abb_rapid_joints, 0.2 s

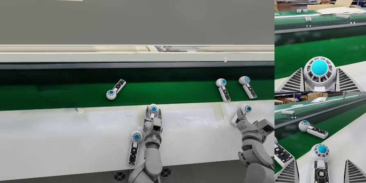R joints -88 4 35 -139 22 -58 -28, 417 -614 87, 59 -66 -47, -74 -67 0, 98. L joints 85 10 39 -130 -16 46 36, 493 -46 44, 86 -21 -47, -24 -97 0, 66. Camera 288 116 758, 42 -9 -90, -6 -100 7
T_ROB_R: MoveAbsJ [-87.7,4.3,35.2,-138.9,22.4,-57.7,-27.5], vmax, fine, tool0;
T_ROB_R: g_MoveTo 97.6;
T_ROB_L: MoveAbsJ [85.1,10.4,38.7,-130.3,-15.8,46.3,35.9], vmax, fine, tool0;
T_ROB_L: g_MoveTo 66.1;

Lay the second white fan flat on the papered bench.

T_ROB_R: g_MoveTo 100.3;
T_ROB_L: MoveAbsJ [85.2,10.9,38.8,-129.3,-15.6,44.7,35.4], vmax, fine, tool0;
T_ROB_L: g_MoveTo 25.4;
